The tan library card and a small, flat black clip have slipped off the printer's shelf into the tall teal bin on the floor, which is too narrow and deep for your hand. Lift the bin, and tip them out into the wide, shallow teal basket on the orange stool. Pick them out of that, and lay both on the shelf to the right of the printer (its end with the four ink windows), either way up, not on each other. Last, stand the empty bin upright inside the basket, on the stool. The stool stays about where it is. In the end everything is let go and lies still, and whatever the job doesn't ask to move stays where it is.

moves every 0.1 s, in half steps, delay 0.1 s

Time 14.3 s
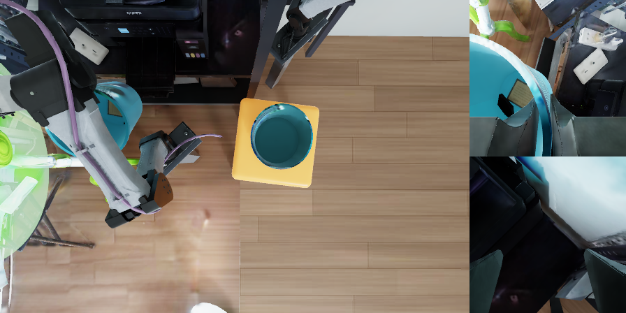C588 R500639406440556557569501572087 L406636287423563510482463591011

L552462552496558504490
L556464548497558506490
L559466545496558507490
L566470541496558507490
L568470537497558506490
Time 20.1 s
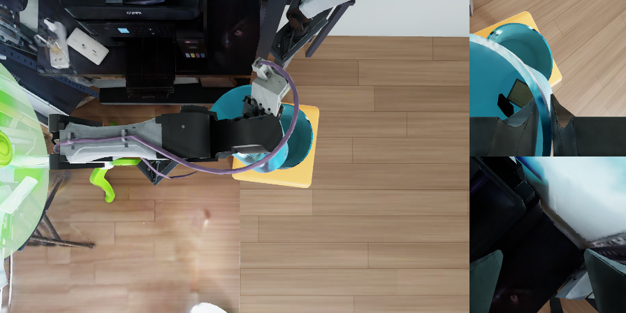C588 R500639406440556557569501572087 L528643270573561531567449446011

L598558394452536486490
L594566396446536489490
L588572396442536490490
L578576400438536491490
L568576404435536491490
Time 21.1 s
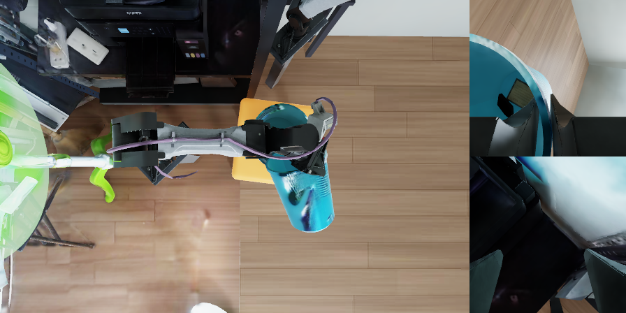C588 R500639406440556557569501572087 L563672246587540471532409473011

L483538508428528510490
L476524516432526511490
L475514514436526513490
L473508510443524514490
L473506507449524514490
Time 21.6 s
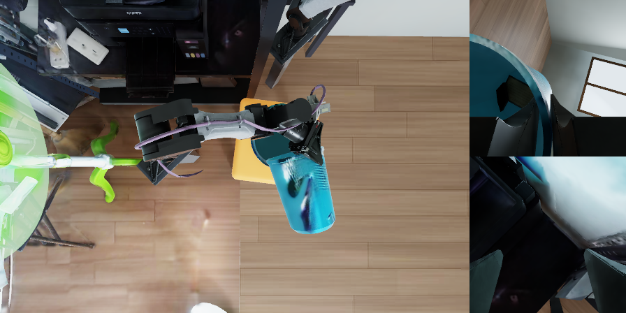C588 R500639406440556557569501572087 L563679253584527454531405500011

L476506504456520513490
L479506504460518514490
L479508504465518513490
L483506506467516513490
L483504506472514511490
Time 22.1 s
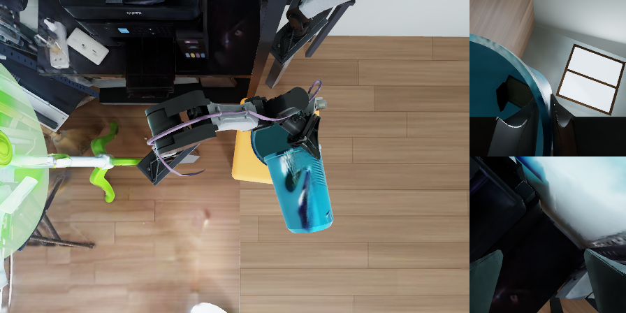C588 R500639406440556557569501572087 L562680255581522446534407513011

L486502506472514511490
L489498506473514510490
L489500506473514510490
L490496507475514508490
L491494508476514507490
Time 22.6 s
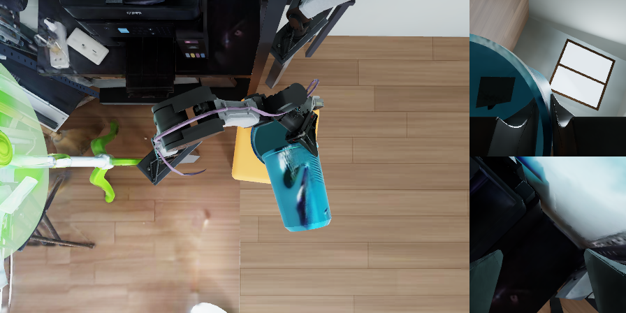C588 R500639406440556557569501572087 L561683257580520443537409520011

L493492510476514507490
L496492510476512507490
L497488511476512507490
L497488511476514507490
L497488511476514507490
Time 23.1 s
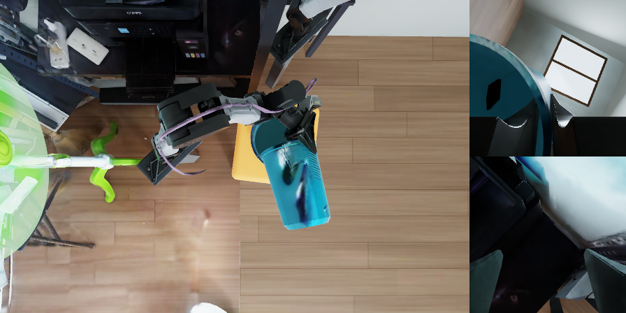C588 R500639406440556557569501572087 L560684259578519441540412525011

L497490511477514506490
L497490511476514507490
L496492513476514507490
L496492513476514507490
L494492511476514507490
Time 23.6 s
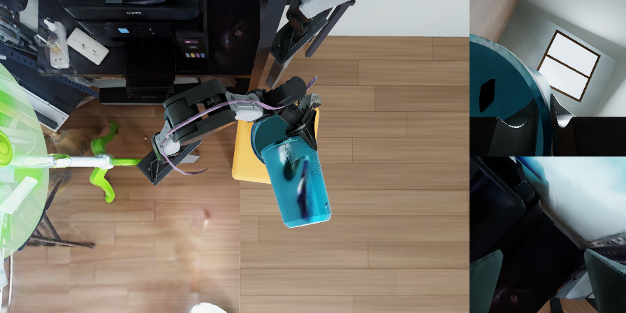C588 R500639406440556557569501572087 L561685261577516438542414530011

L494494511475514508490
L494496514473514510490
L496498516473514513490
L494500517473514513490
L496500518473516513490
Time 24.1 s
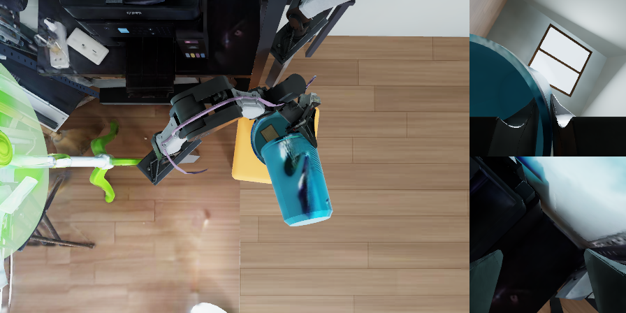C588 R500639406440556557569501572087 L561686263575513436545418536011

L496504518472516514490
L494506520470516516490
L491506520470518516490
L491502514475516514490
L490496510480514508490
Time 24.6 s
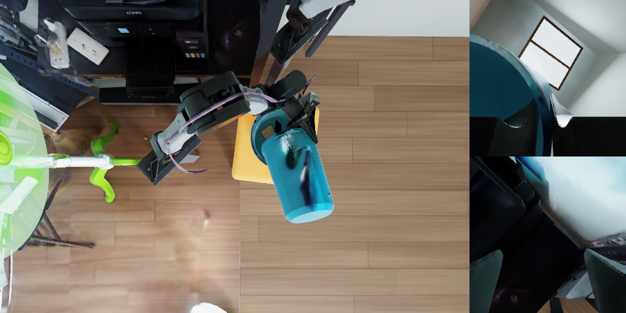C588 R500639406440556557569501572087 L562689265573510432551425543011

L490492504484512507490
L490494504486512506490
L490496504487512507490
L492498506487512507490
L492498506489510506490
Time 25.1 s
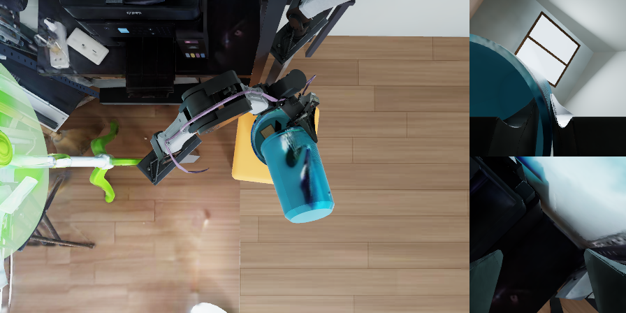C588 R500639406440556557569501572087 L562688265572509431551426544011

L492498506489510506490
L492500506487510507490
L492500506487510507490
L492500506487510507490
L492500506489510506490
L492500506489510506490
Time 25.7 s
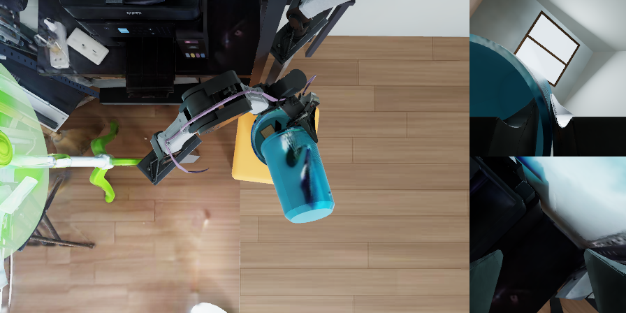C588 R500639406440556557569501572087 L562688265572509431551426544011

L492500506489510506490
L492500506489510506490
L492502506489510506490
L490502504490510507490
L490502504489510508490
L490500504489510506490
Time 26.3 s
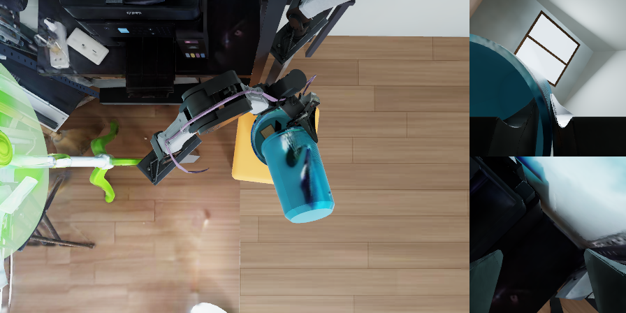C588 R500639406440556557569501572087 L562688265572509431551426544011

L492498506489510506490
L492500506489510506490
L490500504489510508490
L490500504489510508490
L490500504489510506490
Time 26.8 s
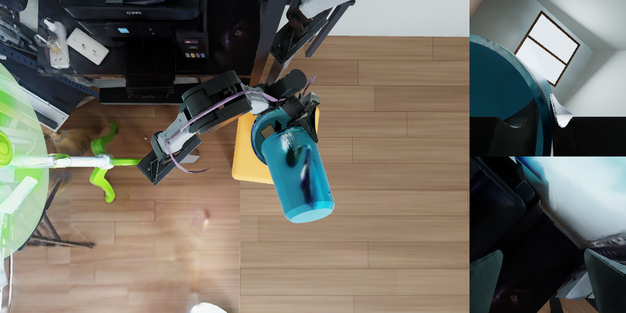C588 R500639406440556557569501572087 L562688265572509431551426544011

L492498506490510504490
L492498506489510506490
L490500504489510506490
L490500504489510506490
L489482500497504503490
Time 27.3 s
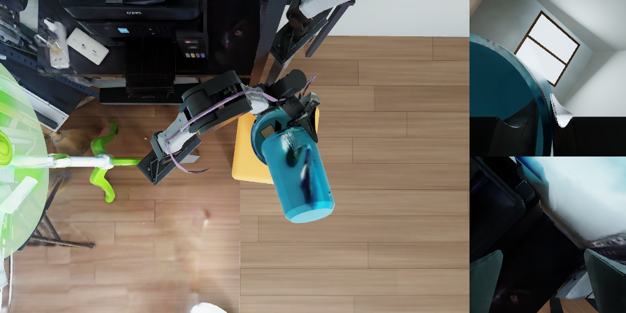C588 R500639406440556557569501572087 L562688265572508431550426544011

L486462494506498500490
L479428487521486490490
L476386482538478479490
L472368477550472476490
L468374476555468476490
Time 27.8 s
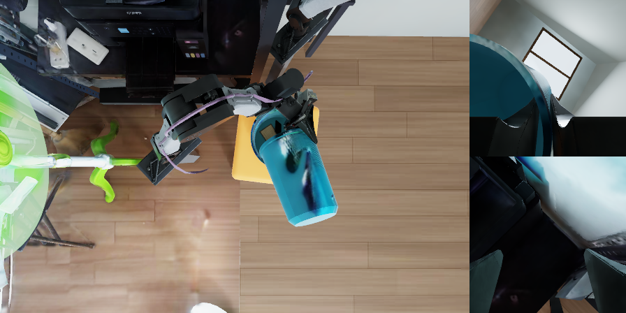C588 R500639406440556557569501572087 L559676263580517443544418537011

L458394483557464483490
L452410494557458492490
L442420510555454499490
L435422523557452500490
L425430547552450504490
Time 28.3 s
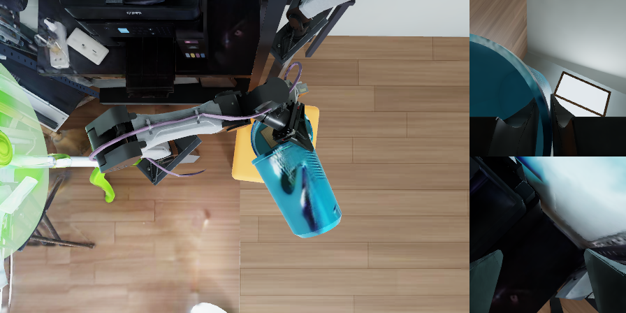C588 R500639406440556557569501572087 L546656260591531474536408514011

L418436562551450509490
L412436585548448511490
L409420596548448511490
L404410607545446511490
L397412617541444513490
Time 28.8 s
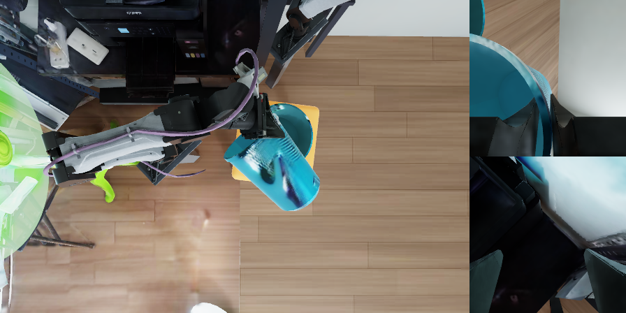C588 R500639406440556557569501572087 L524649273586550515550414499011

L388424617535444518490
L382432612532444521490
L380436603527446524490
L377438597524446524490
L374440589518446527490
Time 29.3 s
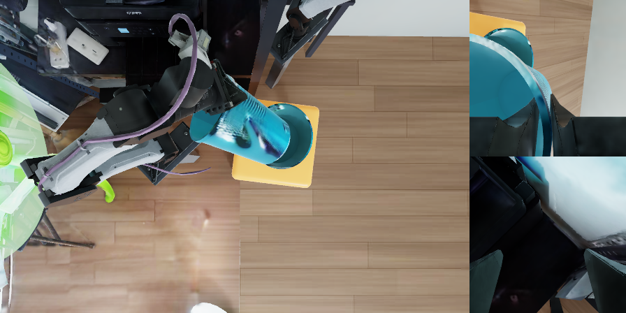C588 R500639406440556557569501572087 L497640293560559554567426507011

L373446582516446530490
L373452573511444531490
L373458568507444530490
L371466558501442530490
L370466551500442528490
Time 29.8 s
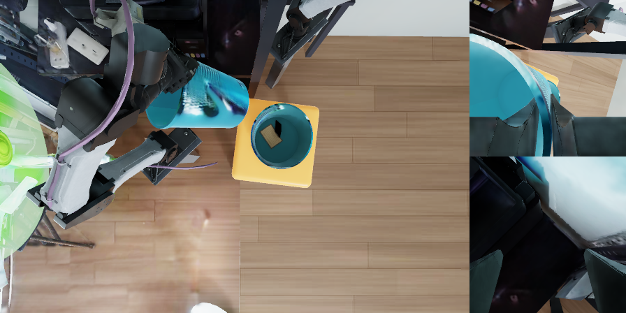C588 R500639406440556557569501572087 L469631306519565573574441533011

L370468537499440527490
L367468525497440525490
L367474511497438523490
L367476503496436521490
L370482488496436518490
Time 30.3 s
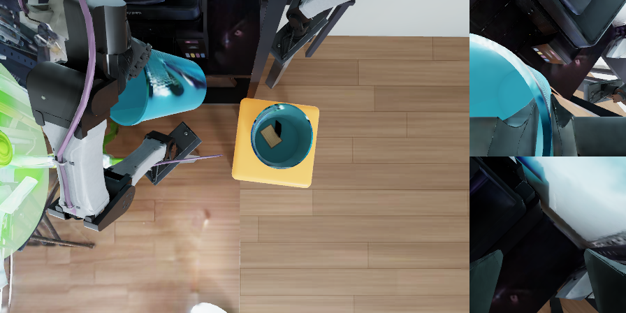C588 R500639406440556557569501572087 L443627309476568569561455565011

L374484479496434516490
L383490470497434514490
L387492463499432513490
L395498457501430510490
L401504449501428507490
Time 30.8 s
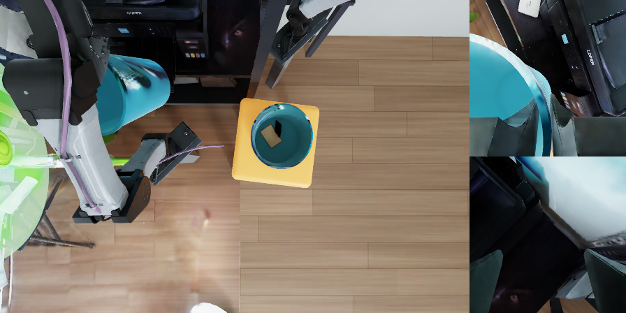C588 R500639406440556557569501572087 L421626302442565549529461587011

L411516439501428504490
L420524431503428503490
L431530422504428501490
L437530416507426501490
L445530411508426503490
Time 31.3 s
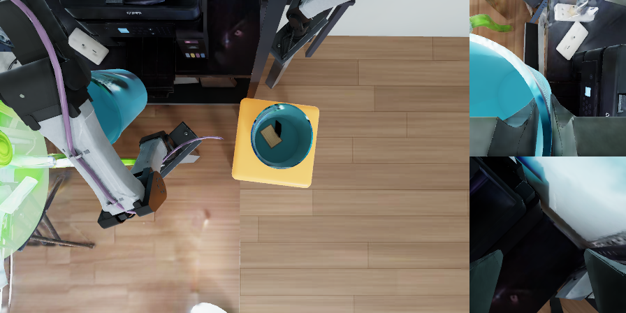C588 R500639406440556557569501572087 L407631289425564518487460590011

L452530407507426504490
L458528401504426504490
L462526397501426504490
L468524388497426506490
L476520383493428504490
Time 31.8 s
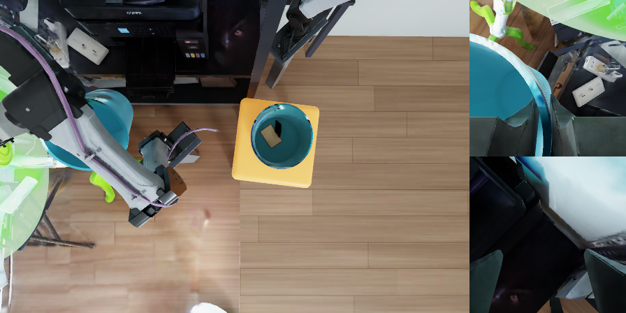C588 R500639406440556557569501572087 L400637270424563482447457572011

L486514373487428504490
L496508368483430506490
L507504363479432504490
L513498360477434506490
L520498359473436504490
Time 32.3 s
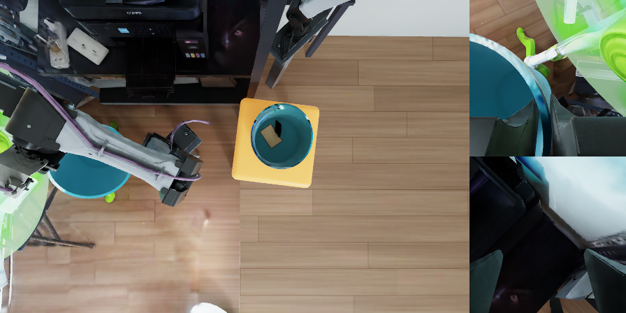C588 R500639406440556557569501572087 L399640246441557443419457540011

L531502359470438499490
L550514357472438491490
L561524357475438489490
L575546357480440483490
L579564359486440477490
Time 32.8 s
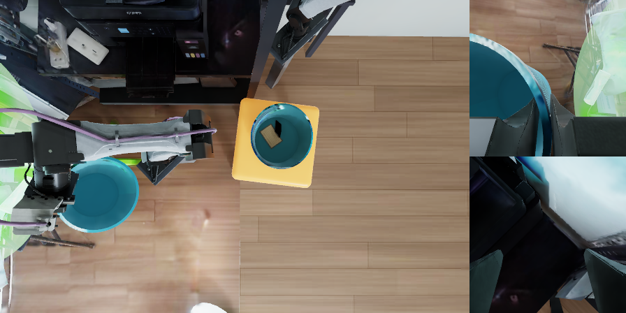C588 R500639406440556557569501572087 L406642217474543414412452503011

L578592369497448472490
L570610377507456470490
L560632390517464469490
L551646398524468468490
L550656414528474472490
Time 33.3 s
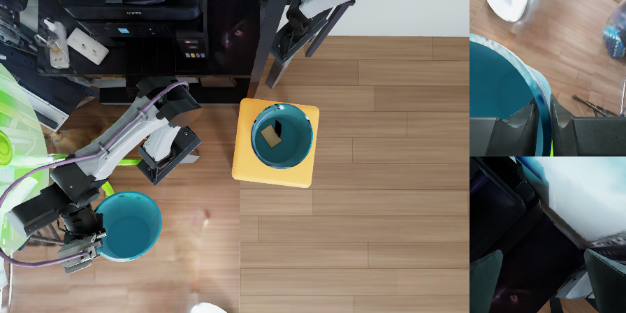C588 R500639406440556557569501572087 L420663190515542411412464468011

L552658422528474475490
L555660434528474477490
L557666444531474477490
L558672456533476479490
L561672465531476480490
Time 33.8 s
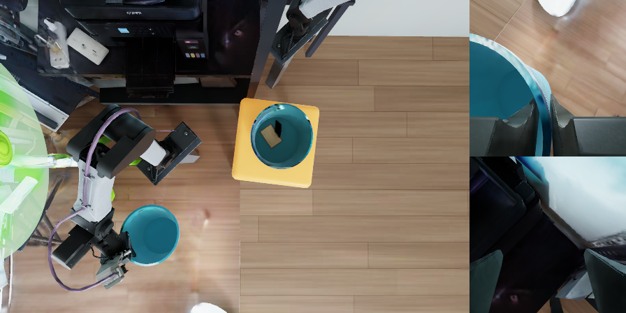C588 R500639406440556557569501572087 L429695174538553424417483447011

L562674475528476480490
L565674480527478482490
L565670483523478483490
L562664480520478483490
L555660479514480486490
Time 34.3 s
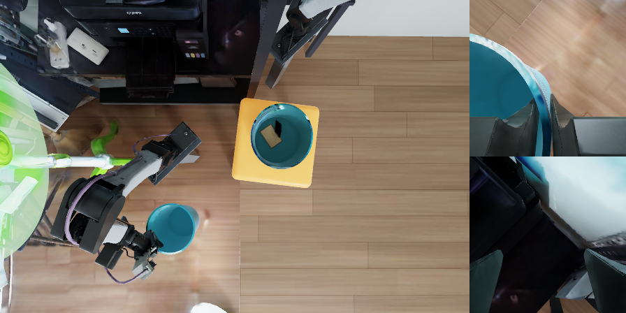C588 R500639406440556557569501572087 L439732170552561440424501435011

L555662485511480486490
L555666493510482487490
L554670500510484487490
L547664504507486487490
L541658507504488490490
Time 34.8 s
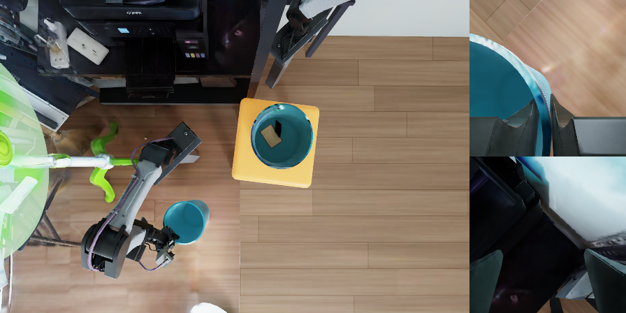C588 R500639406440556557569501572087 L446768167560562448430508429011

L537636509503490492490
L534618511503492492490
L530588513503494492490
L527568513501494493490
L525540514504496493490
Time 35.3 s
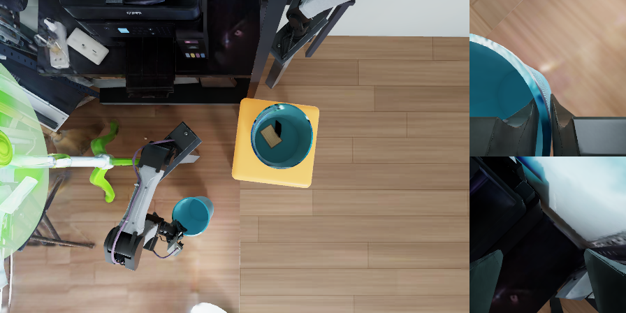C588 R500639406440556557569501572087 L448791167561561449432507427011

L524522513504496493490
L524512513504496493490
L521512513504496493490
L523512514506496492490
L523512517506496492490
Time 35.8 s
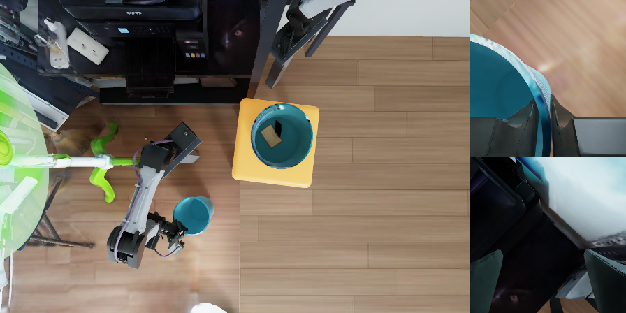C588 R500639406440556557569501572087 L448792166561561449432506427011

L524512518506496492490
L524512521507496493490
L524512521507496493490
L524512521507496493490
L524512521507496493490
L524512521507496493490
L521512518506496492490
L514508514504498493490
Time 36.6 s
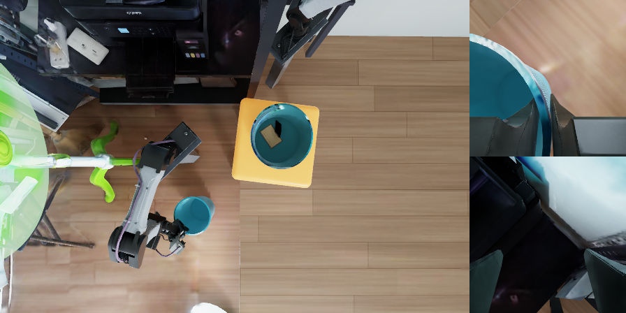C588 R500639406440556557569501572087 L450793168563560451434508426011

L507504507
hold
hold
hold
L503504500
L503510500
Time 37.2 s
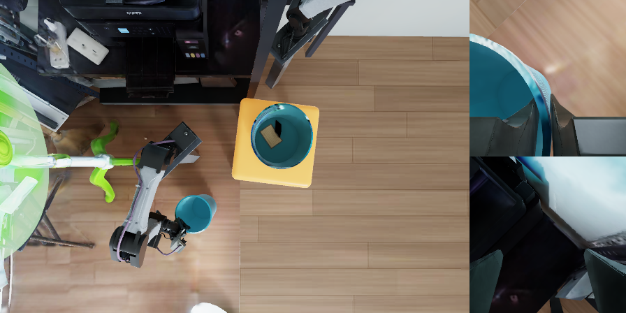C588 R500639406440556557569501572087 L450794168564560451434509426011

L501510501501500499540
L501506501503500500540
L499502501501500501534
L496504501500500503506
L496506501
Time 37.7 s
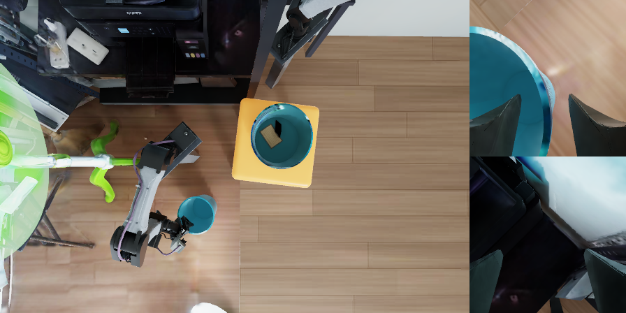C588 R500639406440556557569501572087 L451794168565558452434512426054

L496506501
L494506500
L493508501
L493474501503500506500
L494440500504500507500
L486388494507500510500
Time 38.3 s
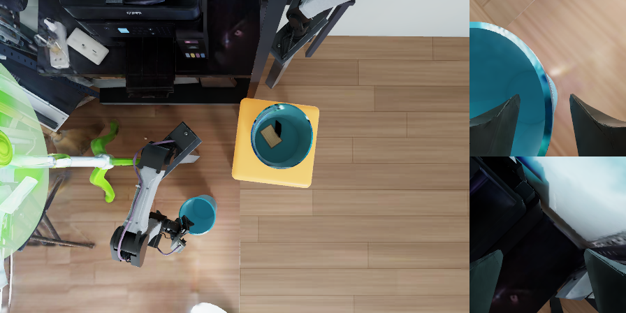C588 R500639406440556557569501572087 L452792172566559454435517426054

L475346474504502516500
L455328472501506524500
L442330484503508528500
L431346513510512533500
L421358528511516537500
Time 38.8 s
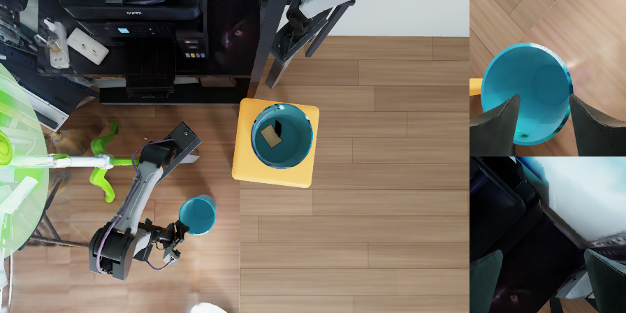C588 R500639406440556557569501572087 L450759174564566461432523430054

L407366539513518541500
L402366544511520542500
L401370554508520545500
L402374563508520545500
L404378573510520547500
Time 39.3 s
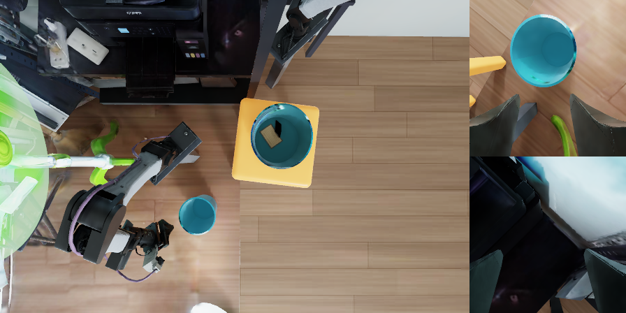C588 R500639406440556557569501572087 L438729184547580463420520443054

L405382580510520547500
L408386589510522547500
L409388596511522548500
L414392603511522548500
L415390604510522550500
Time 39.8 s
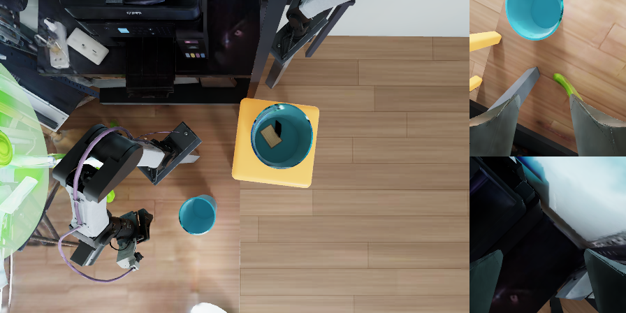C588 R500639406440556557569501572087 L427704203526590465409510459054

L416386603507522552500
L416380603506522554500
L423380610508524554500
L428382617511524551500
L435386624515526550500
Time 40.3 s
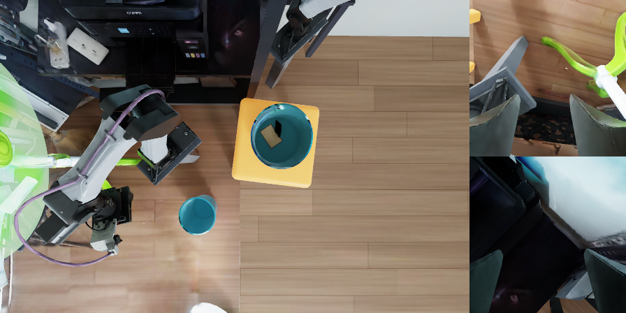C588 R500639406440556557569501572087 L419681224500595468403492479054

L439388631517528548500
L445392640523532545500
L452396647527534541500
L462418651531536531500
L473438654531536523500
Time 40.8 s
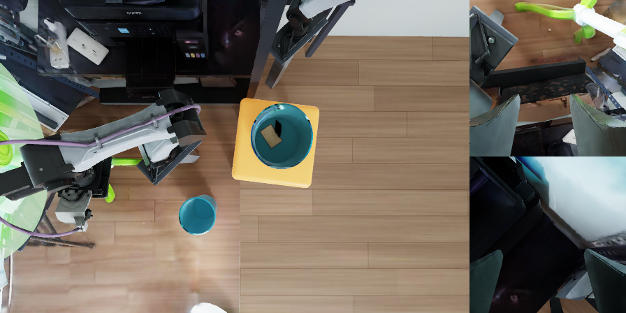C588 R500639406440556557569501572087 L411662249473594479404474509054

L495470654533538510500
L515490649531536503500
L538506634525538494500
L552516623523540489500
L565522605517542486500
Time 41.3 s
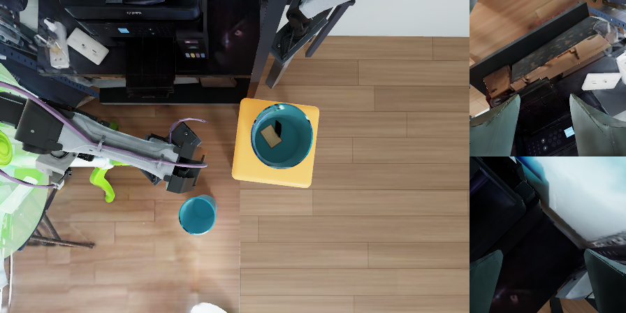C588 R500639406440556557569501572087 L413660275466594502415469543054

L571526591511546486500
L573522579510548487496
L576520571509550489500
L579518562507550490500
L583518555506552492500
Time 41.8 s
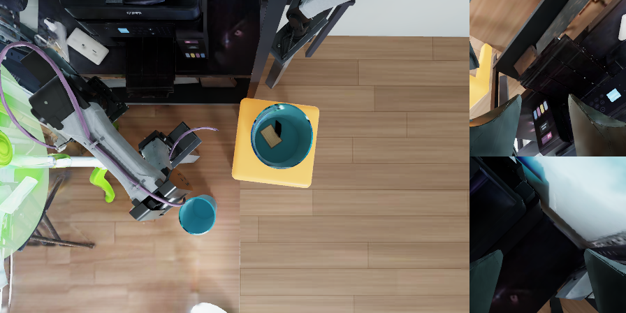C588 R500639406440556557569501572087 L425663289473595514438472573051

L586520550504552493500
L588520543503552494500
L589520536501552496500
L592520530500552497500
L595522524499552499500
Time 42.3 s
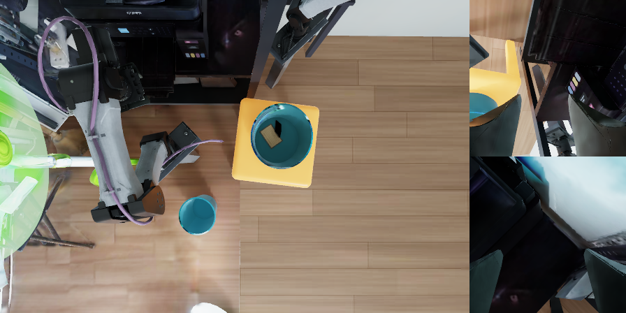C588 R500639406440556557569501572087 L441666297481595525476471593051

L599522520499552499500
L602524514499550501500
L605524509499550501500
L609526502499550504500
L610526497500550506500
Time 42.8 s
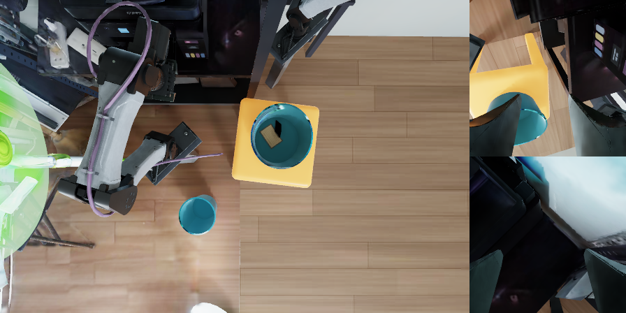C588 R500639406440556557569501572087 L460671302487595530520473594051

L616528492501550507500
L619528486503550508500
L626530479506550508500
L629528476507548507500
L634528471508548509500
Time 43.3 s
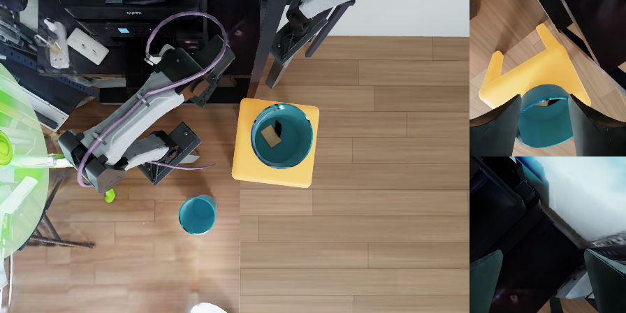C588 R500639406440556557569501572087 L484678300490593536560477576051

L640528468511548509500
L646536459514548509500
L644542455516548510500
L642552452517548511500
L642560452518548513500
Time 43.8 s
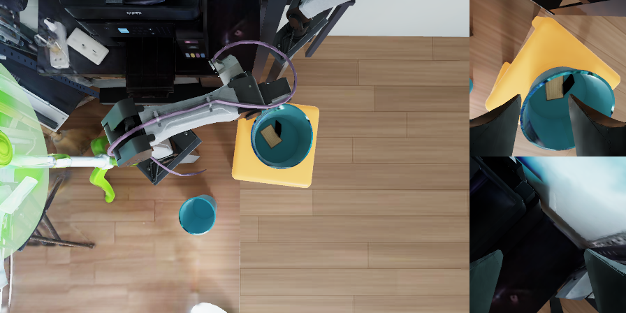C588 R500639406440556557569501572087 L512689293495588547587480546051

L633572452518546513500
L627582452518544513500
L610598458518542516500
L599612463518540516500
L572622470514532517500
